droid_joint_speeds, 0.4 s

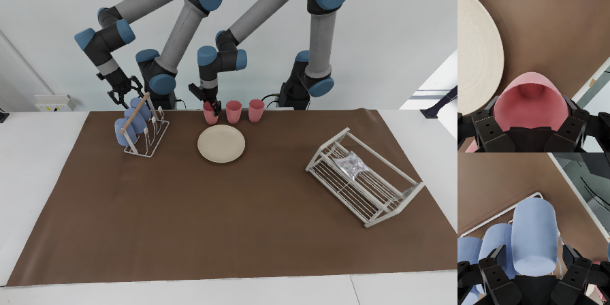R joints -240 -130 145 -92 -73 -289, 255 -435 151, 15 33 -93, -74 67 11, 74. L joints -258 -72 111 -128 -90 -26, 238 -91 86, -1 1 -100, -79 -61 0, 74. Camera 985 -38 801, -57 3 -82, 3 100 2

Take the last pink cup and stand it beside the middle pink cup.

[0.00, -0.01, 0.01, -0.01, 0.00, 0.02, 0.61, 0.00, -0.01, 0.00, 0.00, 0.00, 0.00, 0.00]
